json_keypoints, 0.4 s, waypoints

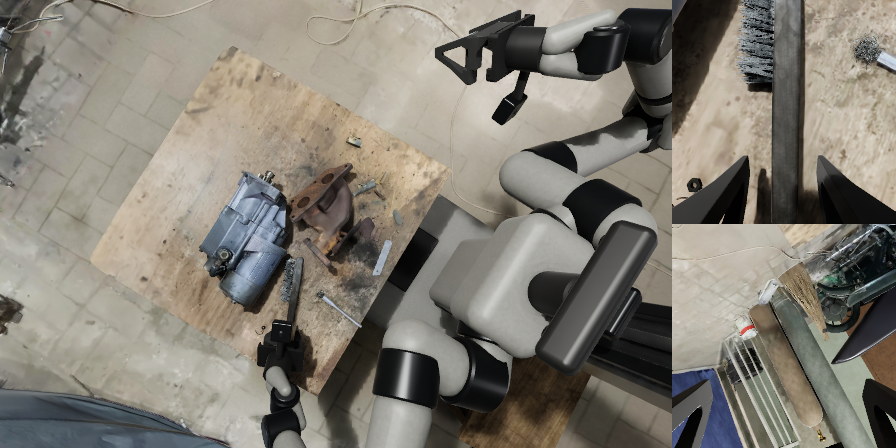R 281 -256 413, 79 5 -62, 29 85 43, 89. L 254 333 38, 25 -52 -81, -90 -44 0, 39. Camera 258 120 1021, 4 -6 -100, -83 -56 0
{"right": {"points": [186.6, -261.2, 487.0, 265.3, -302.1, 389.5, 296.7, -209.0, 436.7]}, "left": {"points": [223.5, 395.5, 135.5, 227.3, 319.9, 37.7, 280.7, 346.0, 37.6]}}

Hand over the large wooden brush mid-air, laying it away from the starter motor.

{"right": {"points": [186.9, -263.0, 487.9, 265.5, -303.9, 390.4, 297.0, -210.9, 437.6]}, "left": {"points": [225.9, 392.6, 120.7, 228.4, 317.5, 22.6, 281.6, 342.5, 22.5]}}
